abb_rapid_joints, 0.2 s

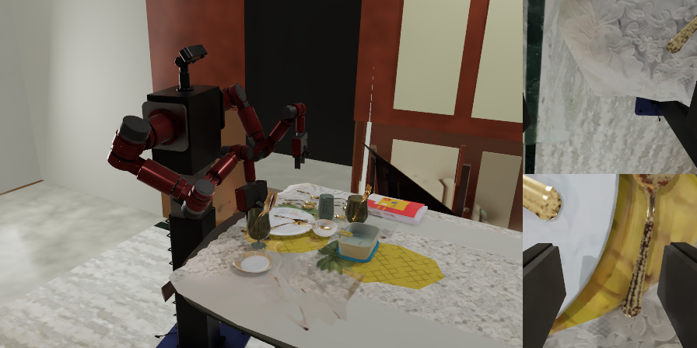R joints 150 -103 14 79 48 -107 -82, 350 -124 56, 13 -8 -99, -28 -96 4, 47. L joints -115 -90 105 -117 -10 140 -23, 381 434 120, 2 -1 -100, 3 -100 1, 78. Camera 937 -1680 859, -32 88 -34, 94 34 0
T_ROB_R: MoveAbsJ [150.2,-103.1,14.4,79.2,48.2,-107.0,-81.7], vmax, fine, tool0;
T_ROB_R: g_MoveTo 46.5;
T_ROB_L: MoveAbsJ [-115.4,-90.3,105.2,-116.9,-9.8,139.9,-23.1], vmax, fine, tool0;
T_ROB_L: g_MoveTo 77.9;

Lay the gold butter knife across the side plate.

T_ROB_R: MoveAbsJ [151.1,-105.1,13.1,75.4,48.3,-103.8,-82.4], vmax, fine, tool0;
T_ROB_R: g_MoveTo 46.1;
